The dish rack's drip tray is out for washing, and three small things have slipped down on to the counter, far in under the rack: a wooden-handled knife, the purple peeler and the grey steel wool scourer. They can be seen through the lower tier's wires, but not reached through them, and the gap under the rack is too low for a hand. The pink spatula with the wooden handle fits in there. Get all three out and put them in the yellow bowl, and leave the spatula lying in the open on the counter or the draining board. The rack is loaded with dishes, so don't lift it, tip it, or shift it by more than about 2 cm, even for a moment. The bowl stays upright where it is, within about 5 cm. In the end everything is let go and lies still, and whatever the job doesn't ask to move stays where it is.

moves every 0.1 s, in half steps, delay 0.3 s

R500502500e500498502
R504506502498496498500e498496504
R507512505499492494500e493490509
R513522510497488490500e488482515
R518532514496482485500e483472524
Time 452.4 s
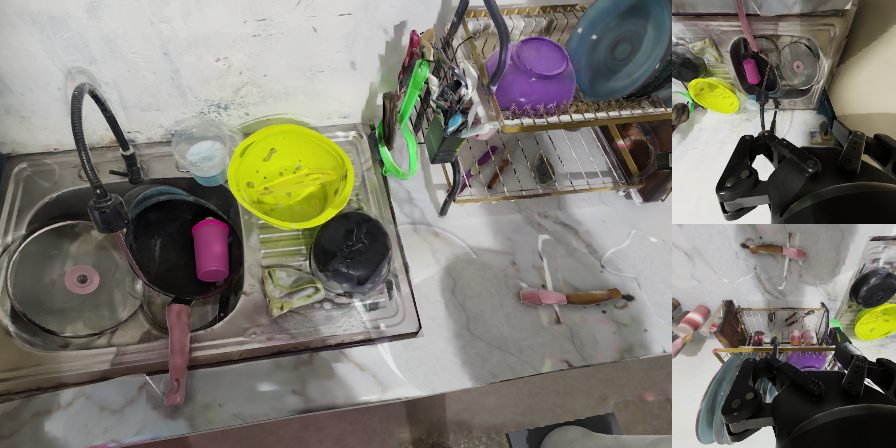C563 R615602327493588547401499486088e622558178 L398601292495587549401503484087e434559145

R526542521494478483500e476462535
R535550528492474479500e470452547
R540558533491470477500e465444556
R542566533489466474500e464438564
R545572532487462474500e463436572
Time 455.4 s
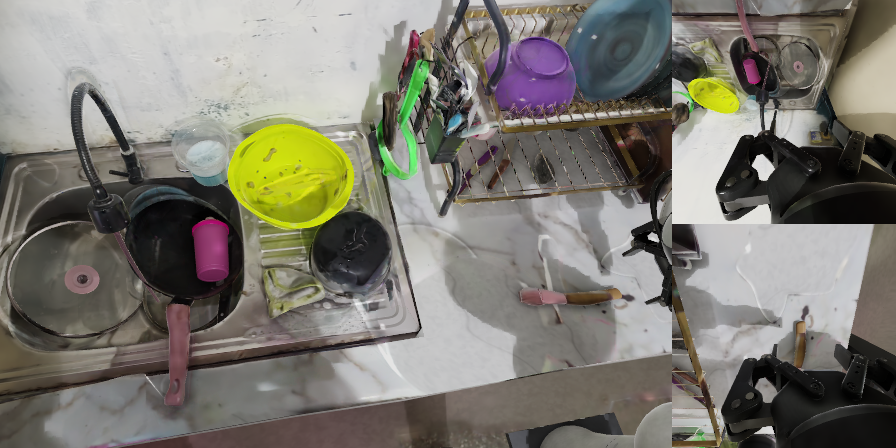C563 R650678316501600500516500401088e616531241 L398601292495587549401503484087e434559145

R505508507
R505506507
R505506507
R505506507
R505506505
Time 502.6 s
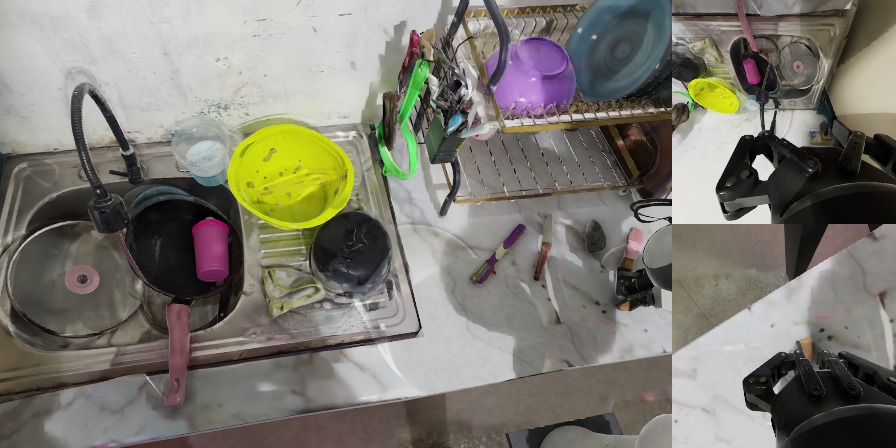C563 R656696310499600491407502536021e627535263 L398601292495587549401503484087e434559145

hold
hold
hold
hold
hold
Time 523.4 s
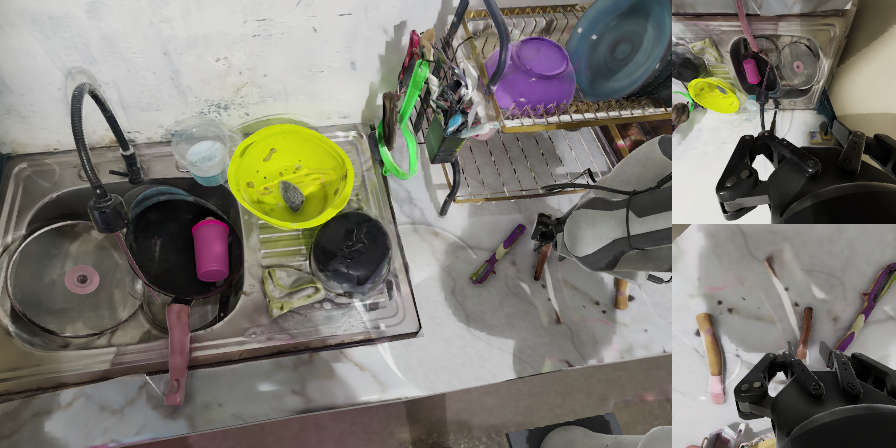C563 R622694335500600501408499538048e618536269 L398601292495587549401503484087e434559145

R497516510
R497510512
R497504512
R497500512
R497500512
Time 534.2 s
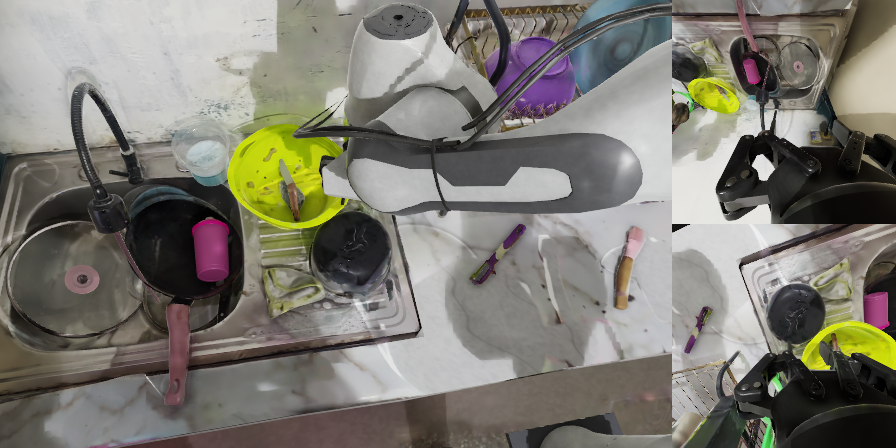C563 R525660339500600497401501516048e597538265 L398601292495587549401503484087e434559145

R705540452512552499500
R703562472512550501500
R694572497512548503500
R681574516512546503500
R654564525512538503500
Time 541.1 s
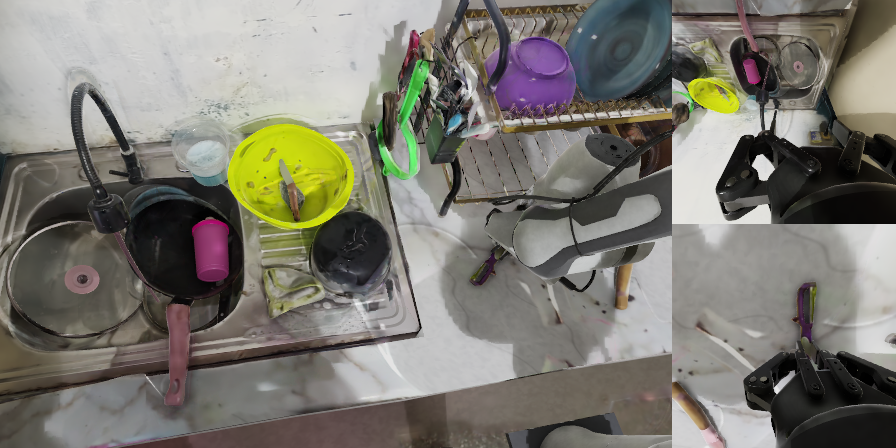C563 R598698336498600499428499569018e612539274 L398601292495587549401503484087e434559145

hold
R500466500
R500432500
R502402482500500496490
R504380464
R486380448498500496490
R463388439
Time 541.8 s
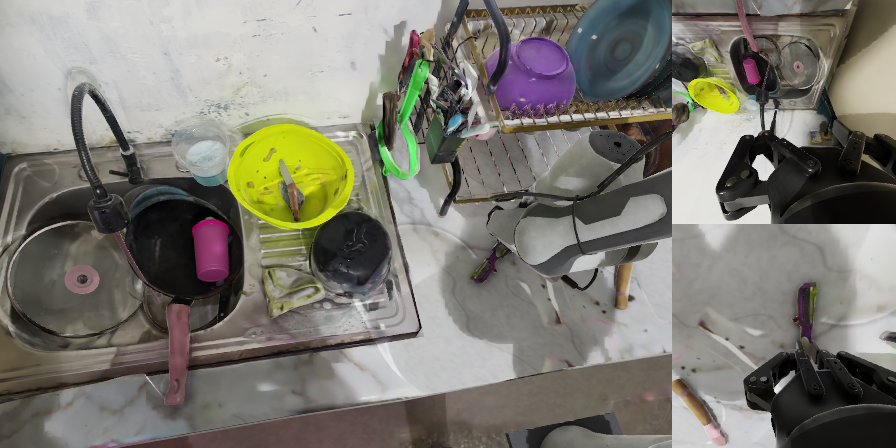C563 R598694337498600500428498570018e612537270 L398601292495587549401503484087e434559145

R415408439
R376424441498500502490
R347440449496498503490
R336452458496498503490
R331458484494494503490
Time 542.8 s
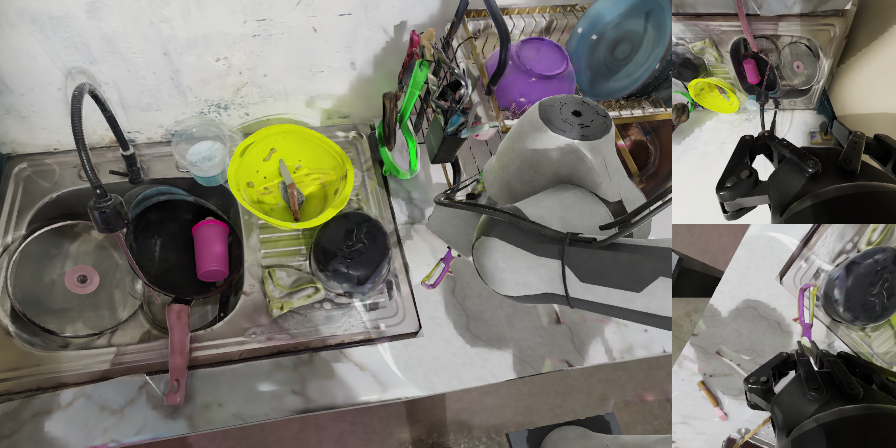C563 R561665324499600503424497565018e606531239 L398601292495587549401503484087e434559145

R321516597486478500490
R326522610488478501490
R332526625490478499490
R339530636490478497490
R350532639493478495490
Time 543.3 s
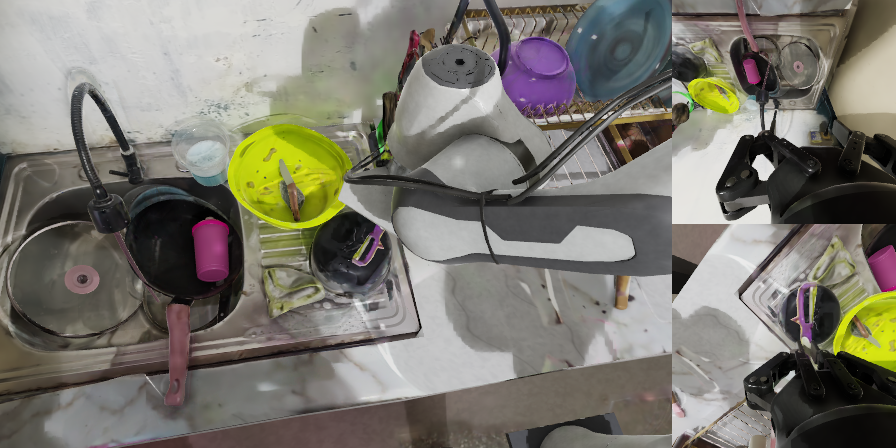C563 R530661335497600503415496553018e600535258 L398601292495587549401503484087e434559145

R358532640493480495490
R378536626495484495490
R394538612495484495490
R425562584495486495490
R450582562495490495490
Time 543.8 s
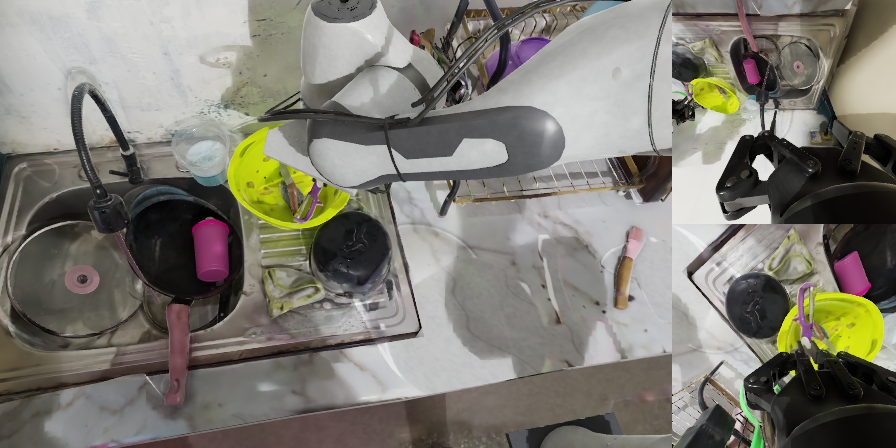C563 R503662355497600502409497541018e589549282 L398601292495587549401503484087e434559145

R473606541497492496490
R486618529497494496490
R489604523498494498490
R489588523
R489566523
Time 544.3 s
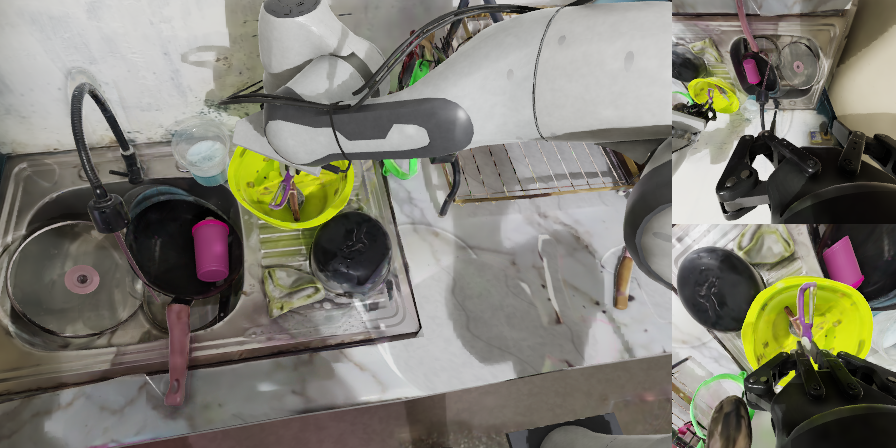C563 R493674365499600500407499537018e579564294 L398601292495587549401503484087e434559145

R489552523
R489534521
R489522521
R492514519
R492510519
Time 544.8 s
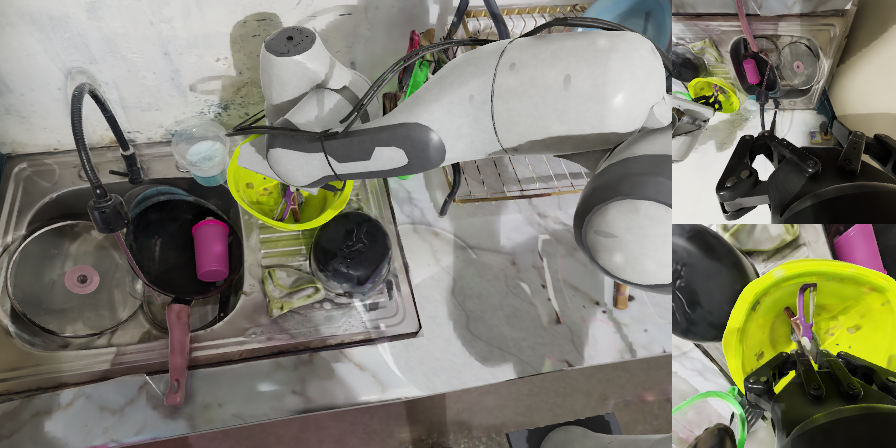C563 R492688366500600499407500536018e576571298 L398601292495587549401503484087e434559145

R492510519
R494510519
R494510515
R497510512
R497506506
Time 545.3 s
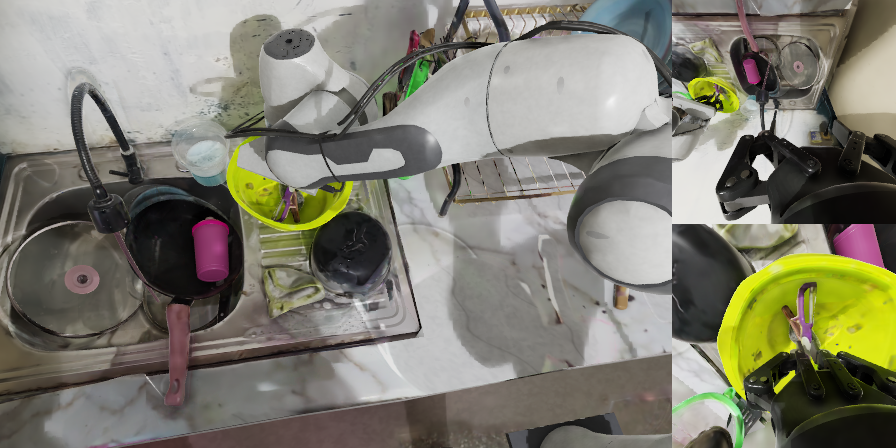C563 R492689367500600499407500536018e576572298 L398601292495587549401503484087e434559145

hold
hold
R502496496
R504496497
R506496497
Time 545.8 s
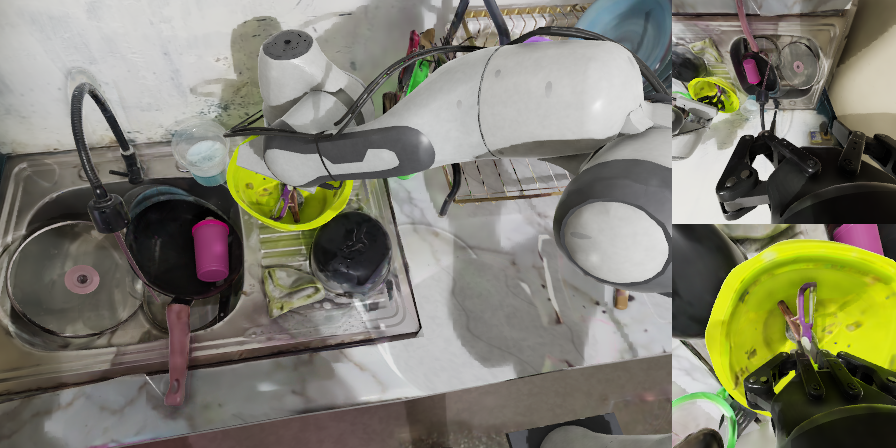C563 R491691369499600500406499535018e575575299 L398601292495587549401503484087e434559145

R506496497
R506496497
R504496497
R504496497
R504496498
R502496498
R502494498500500500531
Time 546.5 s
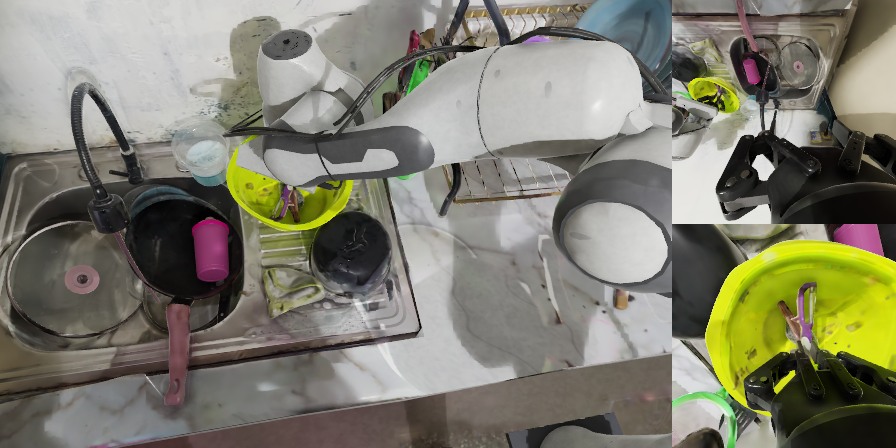C563 R491691368499600500406500534018e575575299 L398601292495587549401503484087e434559145

R502494498500500500531
R502494498500500500530
R502496496500500500522
R502498496500500500513
R502500496500500500505
R503462492500500500505
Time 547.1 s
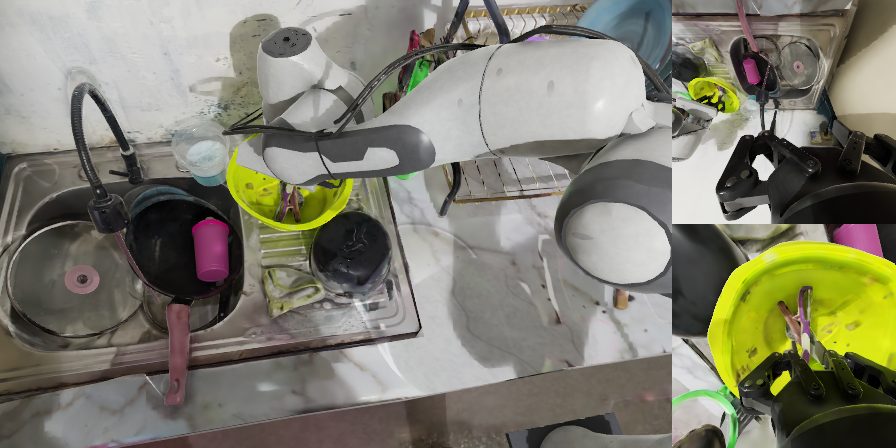C563 R491689369500600500406500534039e575574299 L398601292495587549401503484087e434559145

R503422488500500500505
R504388482500500500514
R503370472498500500511
R505364462498500500520
R505366458496500502512
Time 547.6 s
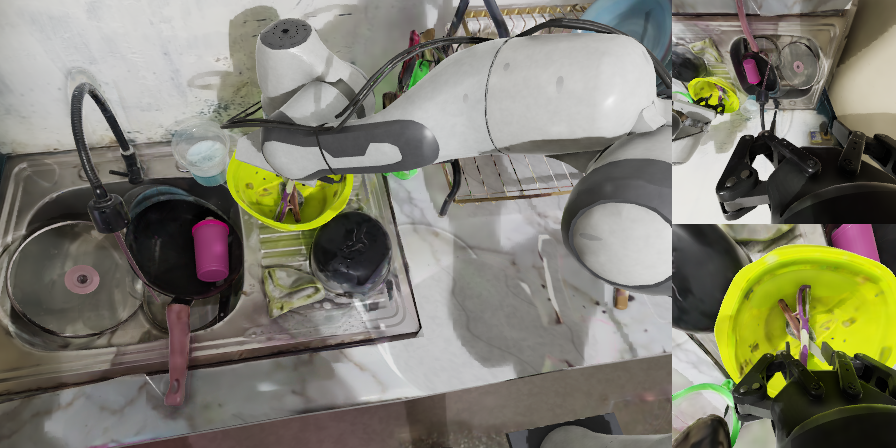C563 R491684369500600501406500534055e576572297 L398601292495587549401503484087e434559145

R507400459496500502520
R507434463496500503511
R504468468496500503512
R503488474496500503506
R500498480496500503500
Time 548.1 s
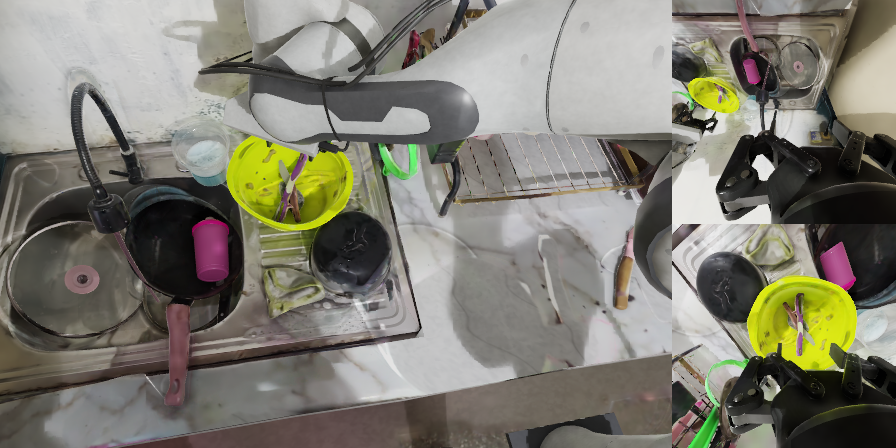C563 R492659366501600502406501535079e579560290 L398601292495587549401503484087e434559145

R498502484496500503500
R497502488496500503500
R495502489496500503500
R495502489496500503500
R497500492
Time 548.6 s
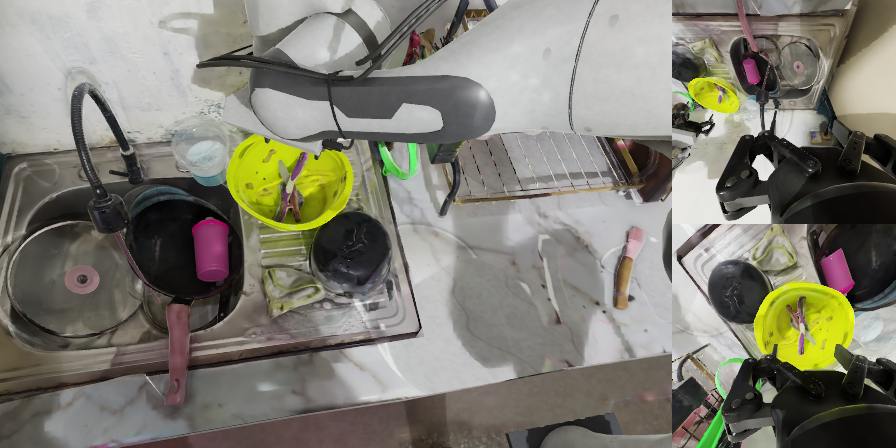C563 R493655364502600502406501534088e580557288 L398601292495587549401503484087e434559145

R497500494
hold
hold
hold
hold
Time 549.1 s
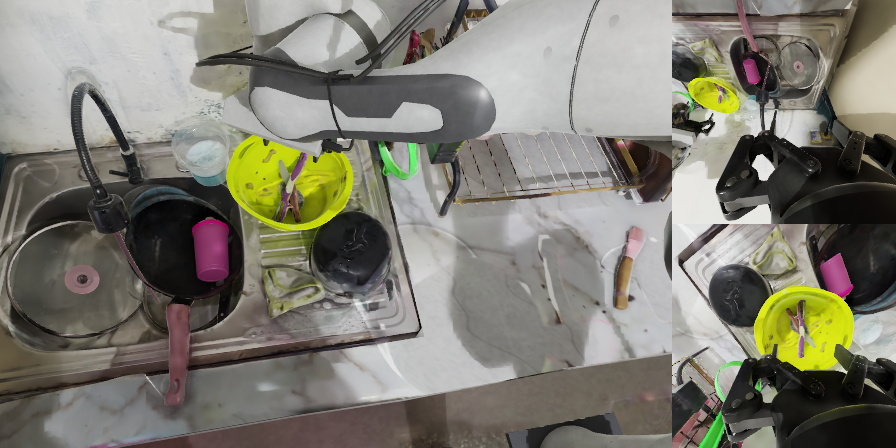C563 R492656362501600500406501534088e580557287 L398601292495587549401503484087e434559145

hold
hold
hold
hold
hold
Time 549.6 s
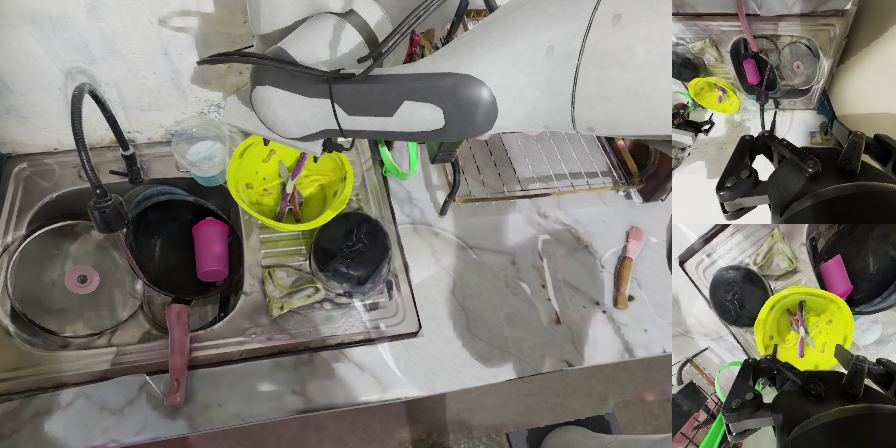C563 R492656362501600500406501534088e581557288 L398601292495587549401503484087e434559145

hold
hold
hold
hold
hold
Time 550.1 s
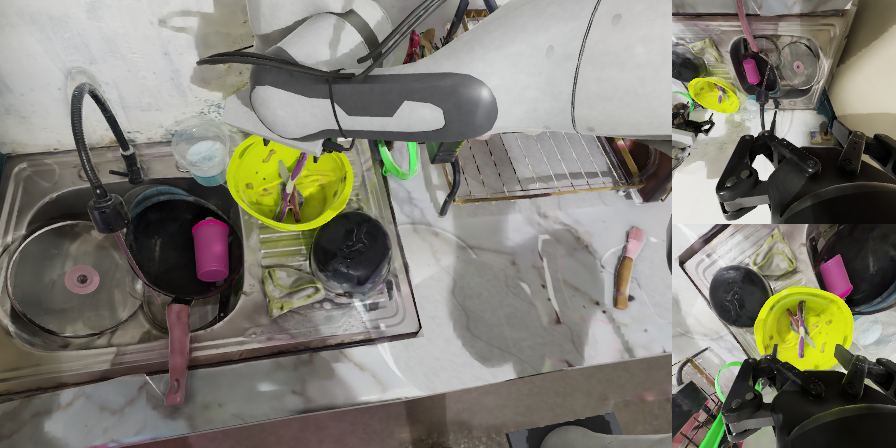C563 R492656362501600500406501534088e581557287 L398601292495587549401503484087e434559145

hold
hold
hold
hold
hold
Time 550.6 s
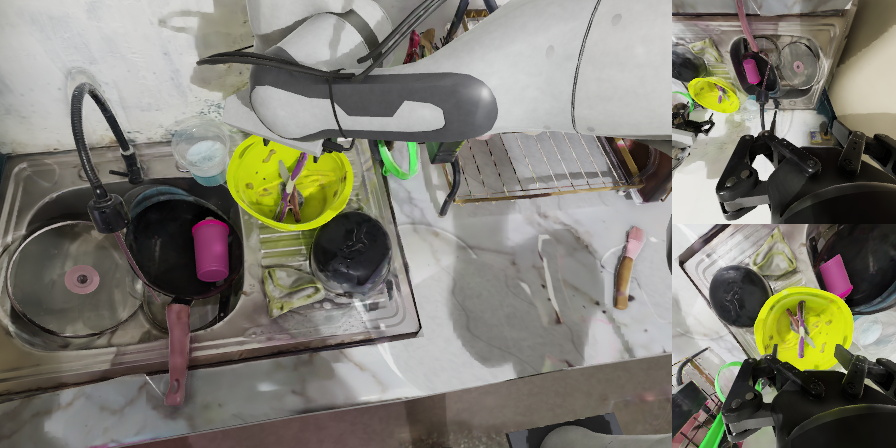C563 R492656362501600500406501534088e581557287 L398601292495587549401503484087e434559145

done
